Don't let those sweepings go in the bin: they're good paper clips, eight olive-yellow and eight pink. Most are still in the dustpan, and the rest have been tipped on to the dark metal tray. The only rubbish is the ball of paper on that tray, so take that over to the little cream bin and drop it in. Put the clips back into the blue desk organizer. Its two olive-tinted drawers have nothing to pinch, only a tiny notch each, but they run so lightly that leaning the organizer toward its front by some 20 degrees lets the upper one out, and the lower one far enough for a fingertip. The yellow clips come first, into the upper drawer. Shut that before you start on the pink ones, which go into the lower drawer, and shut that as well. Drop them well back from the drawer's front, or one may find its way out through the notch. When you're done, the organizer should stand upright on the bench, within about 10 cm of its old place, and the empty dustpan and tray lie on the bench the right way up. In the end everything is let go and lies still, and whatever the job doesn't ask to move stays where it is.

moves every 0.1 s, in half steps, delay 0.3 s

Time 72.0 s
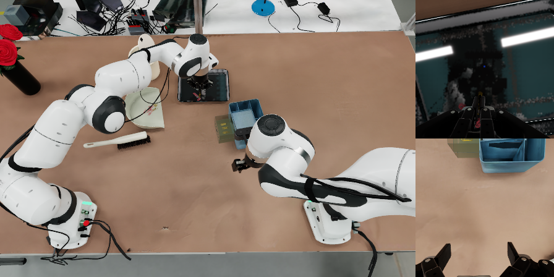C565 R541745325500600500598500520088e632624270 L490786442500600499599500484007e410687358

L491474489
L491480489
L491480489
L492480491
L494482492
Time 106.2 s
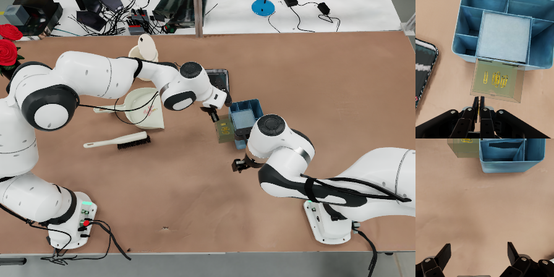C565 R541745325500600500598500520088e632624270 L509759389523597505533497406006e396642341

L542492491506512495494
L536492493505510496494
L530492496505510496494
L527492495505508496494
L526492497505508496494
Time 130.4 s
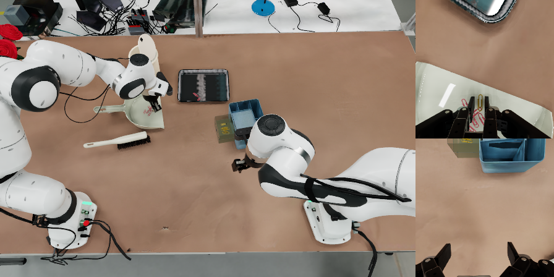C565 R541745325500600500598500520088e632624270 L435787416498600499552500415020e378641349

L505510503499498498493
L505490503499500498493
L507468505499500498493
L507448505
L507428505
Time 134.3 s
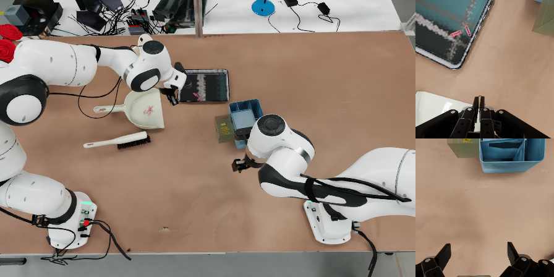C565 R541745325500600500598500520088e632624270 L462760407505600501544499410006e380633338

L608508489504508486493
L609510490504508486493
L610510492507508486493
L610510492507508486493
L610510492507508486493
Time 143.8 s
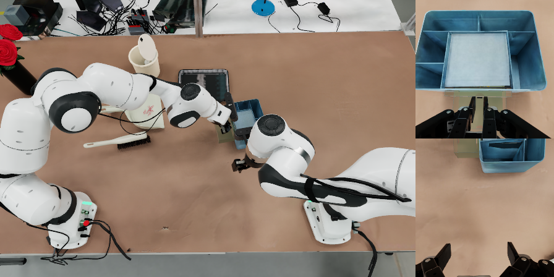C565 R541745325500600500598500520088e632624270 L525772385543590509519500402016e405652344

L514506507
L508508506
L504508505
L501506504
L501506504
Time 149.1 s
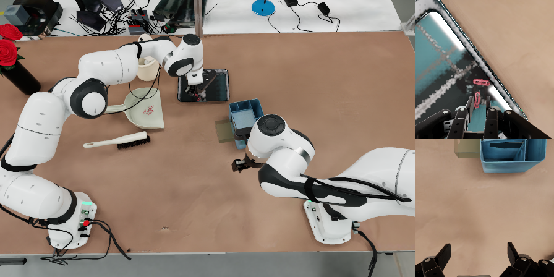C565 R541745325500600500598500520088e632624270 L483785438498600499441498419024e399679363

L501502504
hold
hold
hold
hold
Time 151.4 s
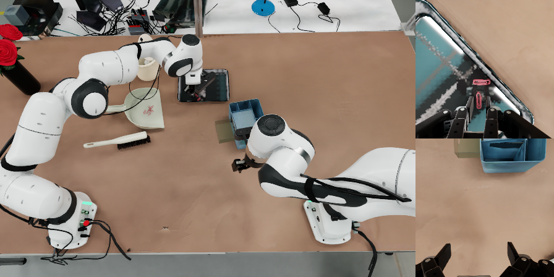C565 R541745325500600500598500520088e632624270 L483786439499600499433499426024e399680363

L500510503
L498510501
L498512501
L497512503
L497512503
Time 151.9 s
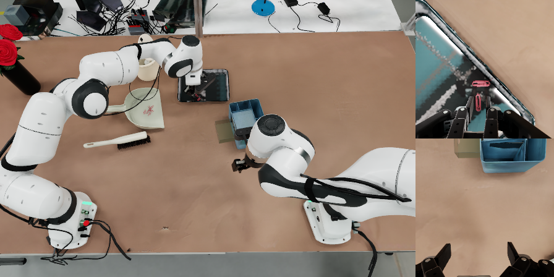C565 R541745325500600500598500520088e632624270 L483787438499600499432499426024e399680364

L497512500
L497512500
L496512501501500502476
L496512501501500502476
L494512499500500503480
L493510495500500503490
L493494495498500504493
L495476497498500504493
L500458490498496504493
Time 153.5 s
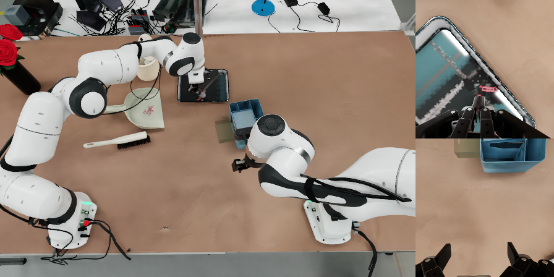C565 R541745325500600500598500520088e632624270 L489781437504600500438502422006e399677363

L537464407495454491493
L537472407495454491493
L537476407497454490493
L537476407495452488493
L537476407495452488493
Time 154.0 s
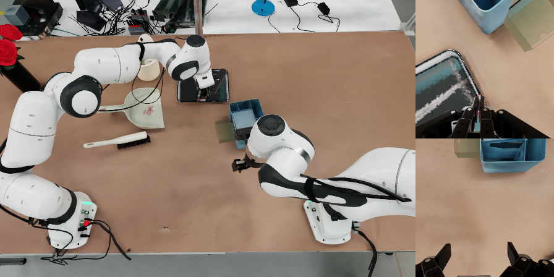C565 R541745325500600500598500520088e632624270 L499774424510599498458503409006e399669359

L536476408497452490493
L536476408497452490493
L534476415498454491493
L516476438499464496493
L509474451500468497493
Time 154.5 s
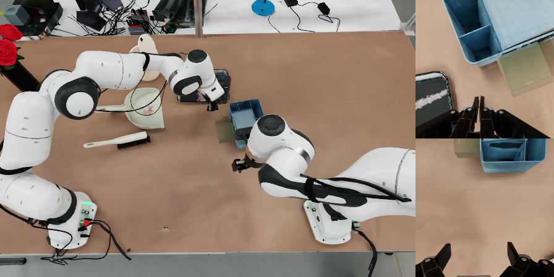C565 R541745325500600500598500520088e632624270 L510774409521598499484502401006e400663356

L507474461500470497493
L505474465500472497493
L505476465500476497493
L500476472502480499493
L498476476502482499493
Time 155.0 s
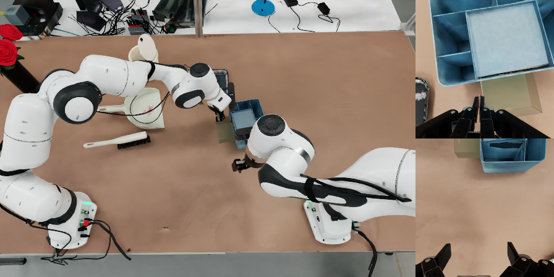C565 R541745325500600500598500520088e632624270 L518774398527596501504500400006e402659352

L496476480503484500493
L496476480503484500493
L498476478503484500493
L499476480502484499493
L496476483501486502493
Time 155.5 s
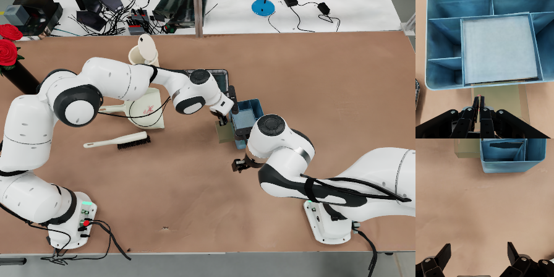C565 R541745325500600500598500520088e632624270 L520774393530595503512499401006e404658350

L493476488501490502493
L491476492501492502493
L488476495501492502493
L488476495503492503493
L488476495503494503493
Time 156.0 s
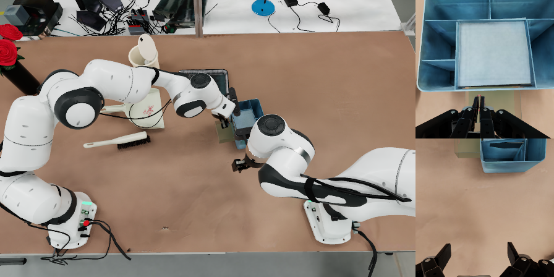C565 R541745325500600500598500520088e632624270 L522774391531595504517499401006e405657348

L489476493503494503493
L489476493
L491482495
L493492498
L496500498
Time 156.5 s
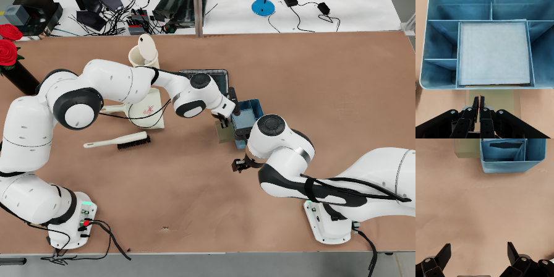C565 R541745325500600500598500520088e632624270 L522773391530595505519499402006e405656347

L499506498
L502508499
L503506500
L506504501
L507502502
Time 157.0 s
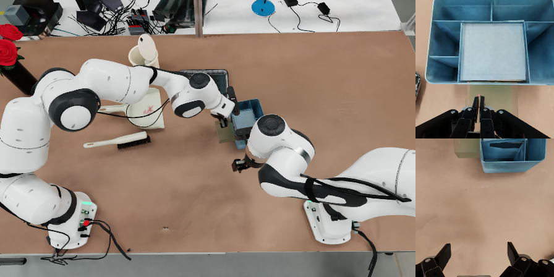C565 R541745325500600500598500520088e632624270 L520771390529595506520500402006e404653345

L507502502
L506502501
L507502502
L507502502
L507502502
L507502502
L506502501
L506502501
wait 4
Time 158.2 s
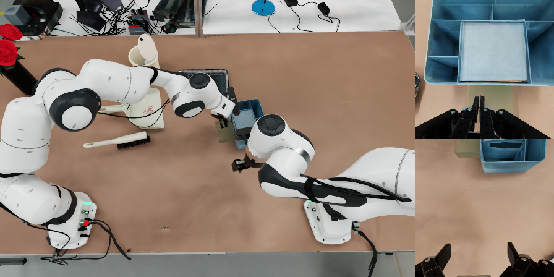C565 R541745325500600500598500520088e632624270 L520771390529595506520500402007e405654345

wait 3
L498518501
L501538502
L503554503
L505564506
L508548509
L510530512
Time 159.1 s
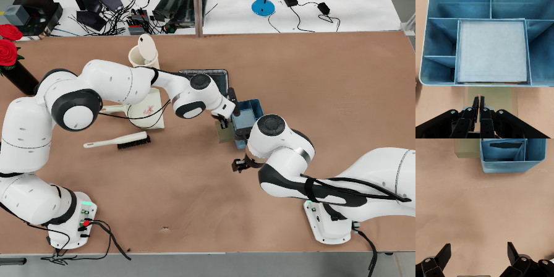C565 R541745325500600500598500520088e632624270 L521774390529596505520499402007e405655346

L509510514506500498514
L507500515507500496510
L504496515507500496510
L503498513506500498500
L499476508
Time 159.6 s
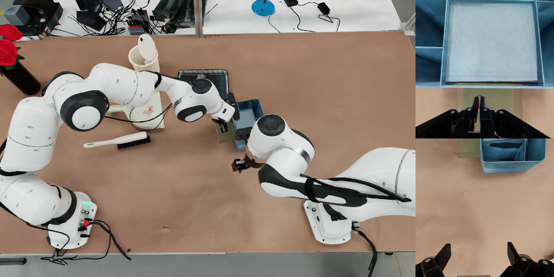C565 R541745325500600500598500520088e632624270 L521781389528596503520497402012e407660348

L501450504
L487436519500494503500
L473426530498488507500
L452444545493478511500
L438464554490472513500
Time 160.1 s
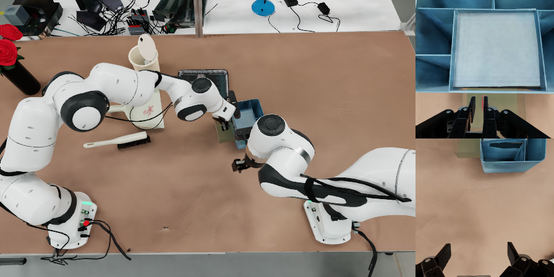C565 R541745325500600500598500520088e632624270 L523778391530595506520500402017e407659348

L430484560487470516500
L430498563487468516500
L435502559486464517500
L442504556486462517500
L447508555484458518500
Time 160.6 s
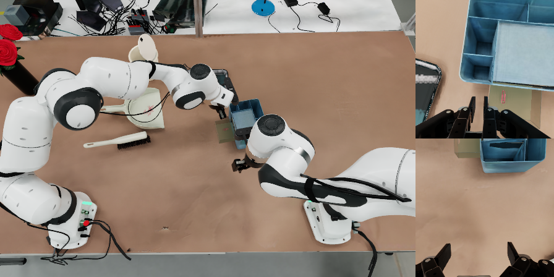C565 R541745325500600500598500520088e632624270 L516771402525597508531500405017e405656347

L451512556484454518500
L453518559483454520500
L456522560483452520500
L459526560483454517500
L462528560483454517500
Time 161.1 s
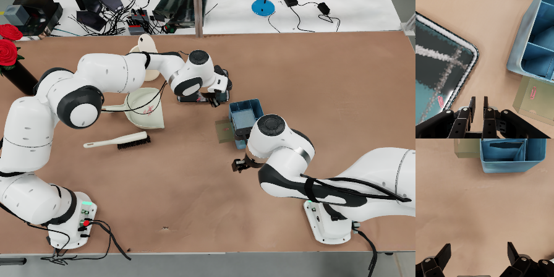C565 R541745325500600500598500520088e632624270 L504771416512599507553500415017e404658349

L467532551485462513500
L473534543488470510500
L481538531489482506500
L487538521491488502500
L489534515491492502500
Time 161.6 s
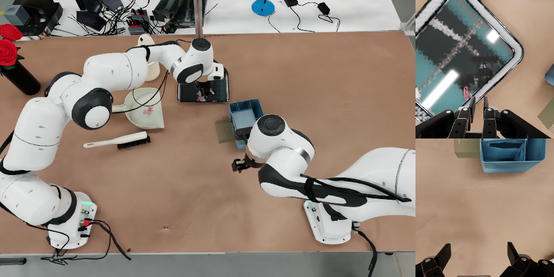C565 R541745325500600500598500520088e632624270 L495775428501600503572501431017e407666352

L492524506493494501500
L491520505493494501500
L491518502493496501500
L490518503493496501500
L488518502493496501500
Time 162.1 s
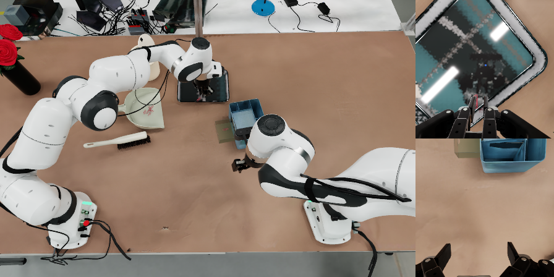C565 R541745325500600500598500520088e632624270 L493781433499600502576502435017e408673355

L487520503493498501500
L488518502492498499500
L490514500492498499500
L492510496492498499500
L492506496492500499500
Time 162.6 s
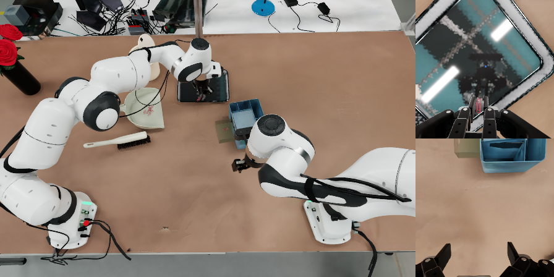C565 R541745325500600500598500520088e632624270 L492783435499600502576502436017e409676355

L492506494492500499500
L492504494492500499500
L493504495493500501500
L496504495
hold
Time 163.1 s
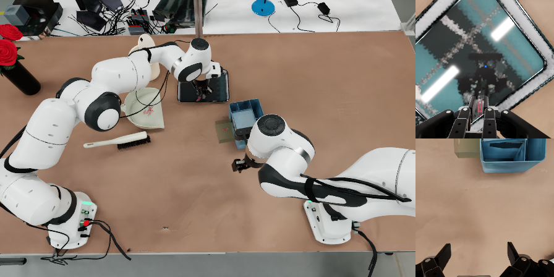C565 R541745325500600500598500520088e632624270 L491784436498600501577502436017e409677356

L502500496
L503500497
L503498497
hold
hold
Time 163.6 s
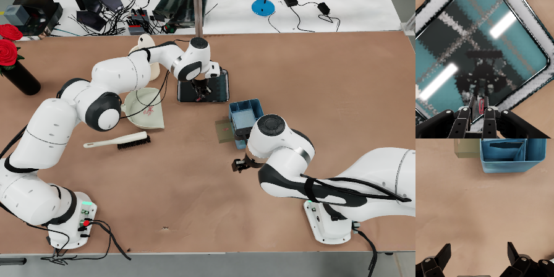C565 R541745325500600500598500520088e632624270 L490785435498600499577501436017e409678356

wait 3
L496506498
L495510497
L496514495
L497514497
L497512497
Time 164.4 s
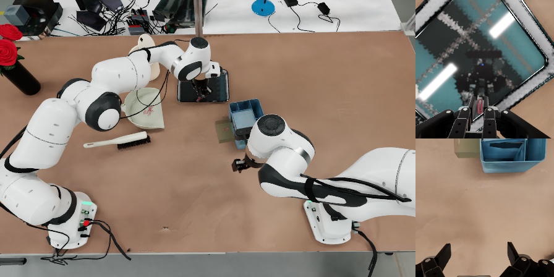C565 R541745325500600500598500520088e632624270 L491785435498600498577500436017e409678356

L499512498
L500510500
L501512502
L501512502
L500514500
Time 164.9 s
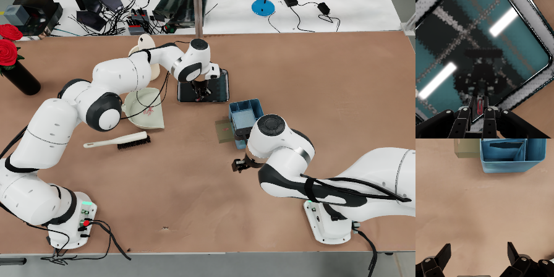C565 R541745325500600500598500520088e632624270 L490787434498600497577500436017e409679356

L500514500
L500514500
L500514500
L500514500
L500514500503500497483
L500514500503500497483
L499514498503500497486
L497512497502500499494
L497494497502500499493
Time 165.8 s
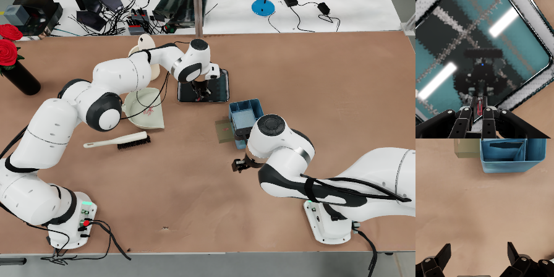C565 R541745325500600500598500520088e632624270 L490787435498600498577500436010e409679357

L497478497502500499494
L504458489502502499493
L507440481503504497494
L516424463503508497493
L519414448505510496493
L523418434505514496493
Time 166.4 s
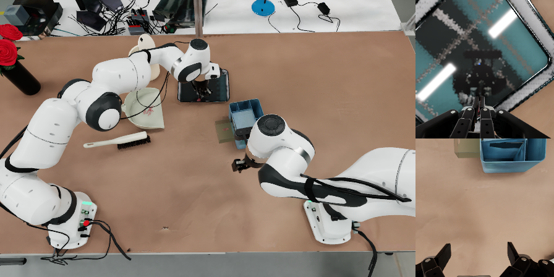C565 R541745325500600500598500520088e632624270 L491786434499600498577499436006e409678356

L523424424506514498493
L525440417509522495493
L525454411512528493493
L524470410514532491493
L521480410514532491493
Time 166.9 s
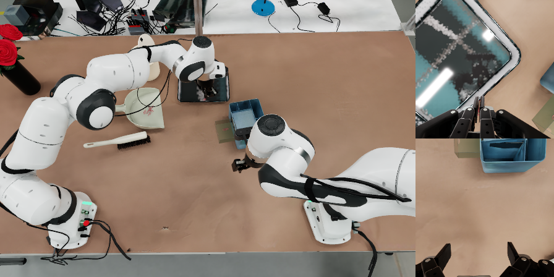C565 R541745325500600500598500520088e632624270 L499775426504600499572496431006e408669353

L520484411514534491493
L520484411514534491493
L521484412514534489493
L522482414514532489493
L522482414515532490493
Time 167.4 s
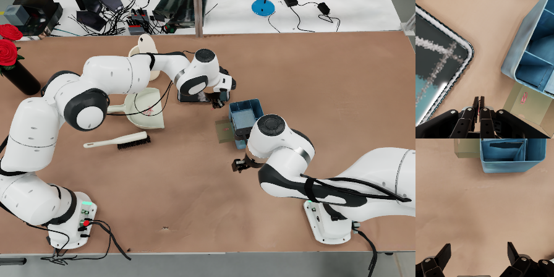C565 R541745325500600500598500520088e632624270 L510772410513599502557494418006e407660349

L521482418515532490493
L508482441513524494493
L505482449511520494493
L504482458511518494493
L504482461511518494493
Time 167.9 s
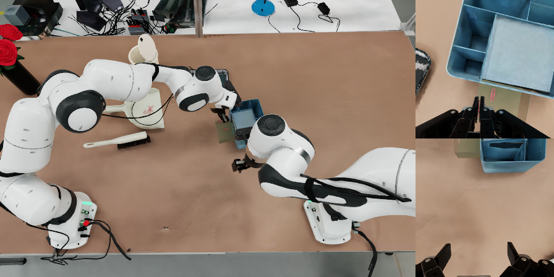C565 R541745325500600500598500520088e632624270 L518773394522597503538495408006e407656346

L502484465510516497493
L499484470509514498493
L498484476509510498493
L496484480509510498493
L495484481509508498493
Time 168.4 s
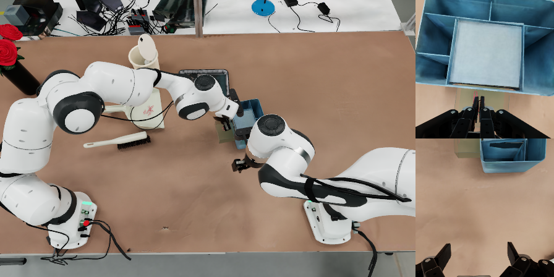C565 R541745325500600500598500520088e632624270 L523773386527596503528496404006e407654344

L495484481509508498493
L496482483509508498493
L494482484507506499493
L491482489508504501493
L488482495508502501493
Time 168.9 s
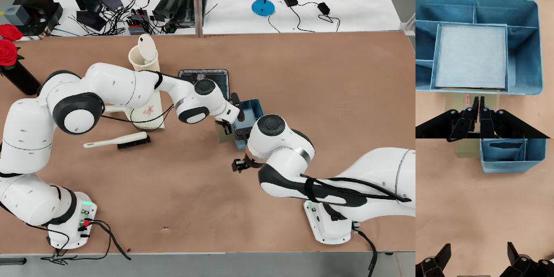C565 R541745325500600500598500520088e632624270 L525773382529595503522496403006e407654344

L487484497507502502493
L484484500507500502493
L484484500507500502493
L484484500507500502493
L486486501
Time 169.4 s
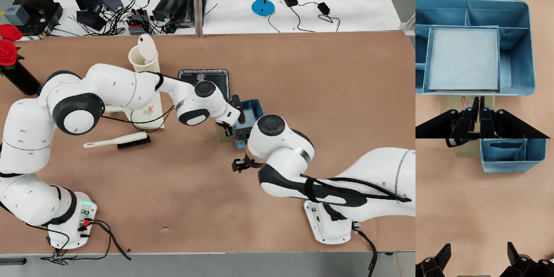C565 R541745325500600500598500520088e632624270 L526773380530595503520497402006e407654343

L487490503
L493494504
L497500503
hold
L503504500
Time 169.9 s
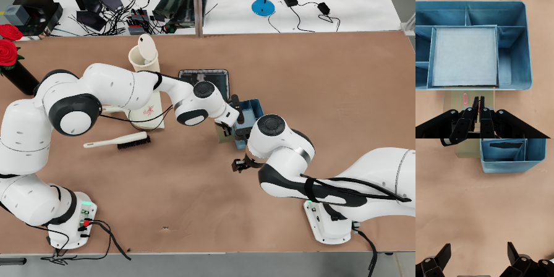C565 R541745325500600500598500520088e632624270 L524770380530595506519500402006e407652342

L503504500
L504502499
L504502499
L504502499
L503502500
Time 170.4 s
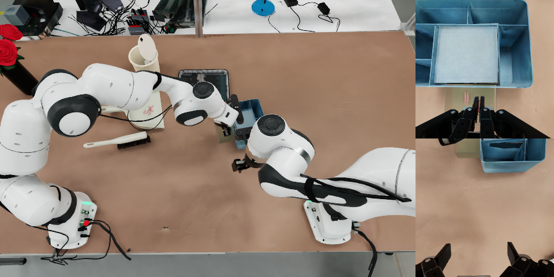C565 R541745325500600500598500520088e632624270 L523770380529595506520500402006e407651341

L504502502
L504502502
L504502502
L504502502
L504502502
L504502502
L504502502
L504502502
L504516502
L504528502
L503540500
L503548500
L504550502
L506548501
L507532502
L507516502
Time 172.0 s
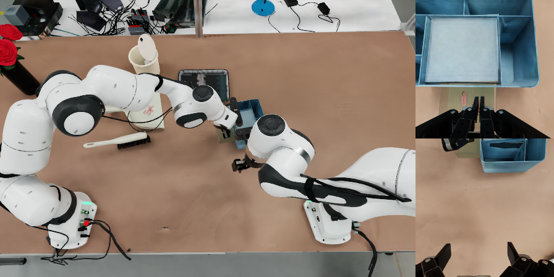C565 R541745325500600500598500520088e632624270 L523776380529595506520500402006e408654343

L507502505502498499514
L505496506502498499507
L502496506502498499507
L501496504
L500472503
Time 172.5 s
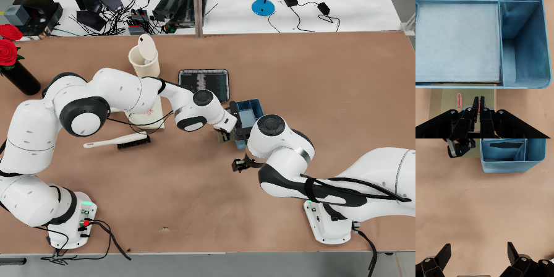C565 R541745325500600500598500520088e632624270 L523781379530595505520499402012e410657344

L501446502
L482434507500494503525
L459430510497486505525
L428452513492476509522
L402474516489470512512
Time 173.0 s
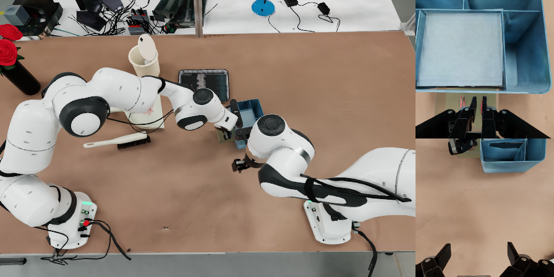C565 R541745325500600500598500520088e632624270 L525779381531595507521500402015e409656343

L383492516487466513500
L376500517487464513500
L376500517487462513500
L379498514486462511500
L381496513486462511500
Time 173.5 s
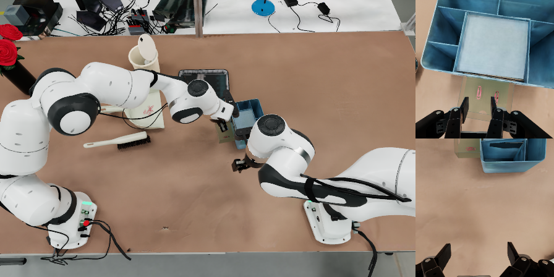C565 R541745325500600500598500520088e632624270 L517773388528595509536499407039e405650342

L381496513488464510500
L382496512489464512500
L382496512489462512500
L386496509486462511500
L384496508486462511500
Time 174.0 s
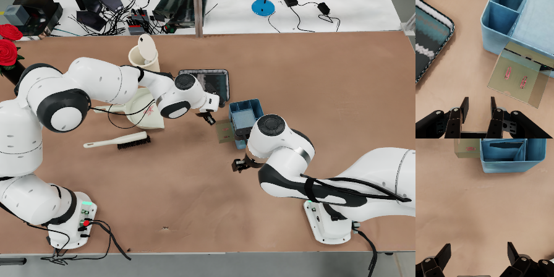C565 R541745325500600500598500520088e632624270 L500775395522597510557495418039e400645341

L384496508486464511500
L384496508488464510500
L389496507488464510500
L387496505486462511500
L390498505485462510500
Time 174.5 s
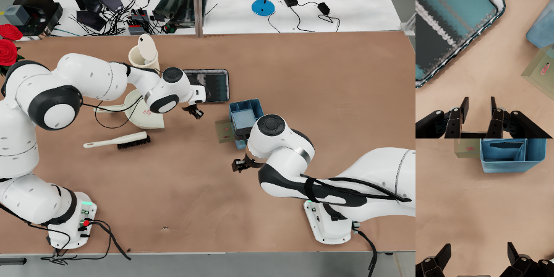C565 R541745325500600500598500520088e632624270 L483776403516598510575495434039e395642341

L392496504485462510500
L392498504486464509500
L393498503486464509500
L395498501486464509500
L396496500486462509500
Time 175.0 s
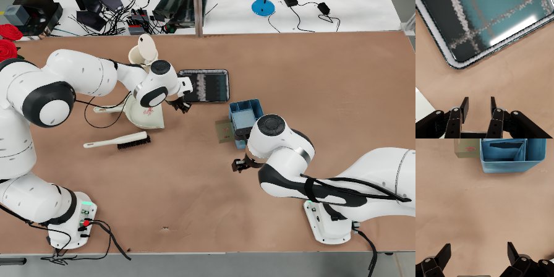C565 R541745325500600500598500520088e632624270 L466777410509599508589495455039e391640341

L398496502485462507500
L399496500484464508500
L403500499485464507500
L412504497485468507500
L436502488488476505500
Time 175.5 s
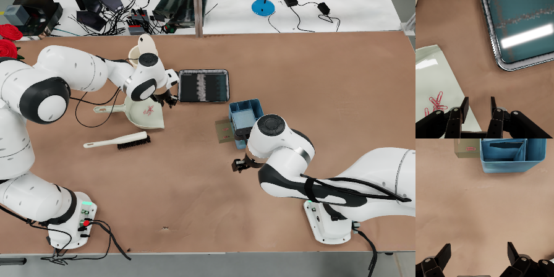C565 R541745325500600500598500520088e632624270 L449779417504600505597498477039e388639342

L449508485488486502500
L459512482490492500500
L463516481490496500500
L471514477490498500500
L477516478492500499500
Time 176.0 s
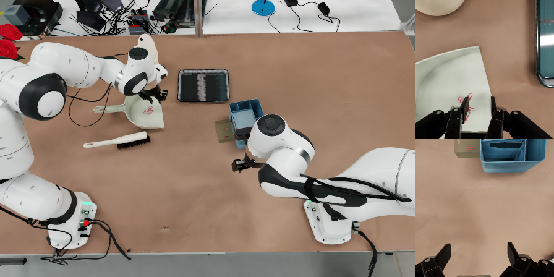C565 R541745325500600500598500520088e632624270 L436780422500600502600500494039e385639343

L479516478492502499500
L479518481492502499500
L479520481493504498500
L479520484493504498500
L480520485493504498500
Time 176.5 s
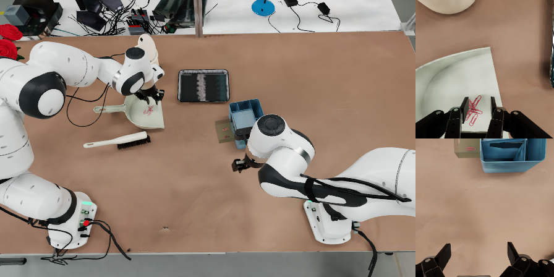C565 R541745325500600500598500520088e632624270 L432782422499600501600501496039e384639344

L484514484495504497500
L490510485495504497500
L494508484497504497500
L497506484497504497500
L497506484497504497500
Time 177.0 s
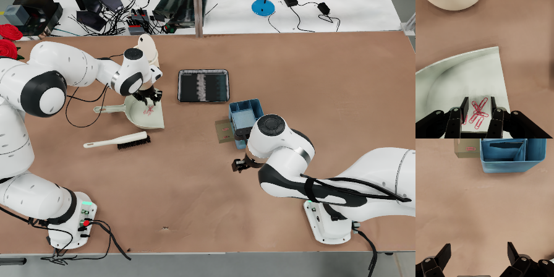C565 R541745325500600500598500520088e632624270 L429784423498600500600502497039e384640346

L496506483496504498500
L497506484496504498500
L498504488
L499500493
L500498497
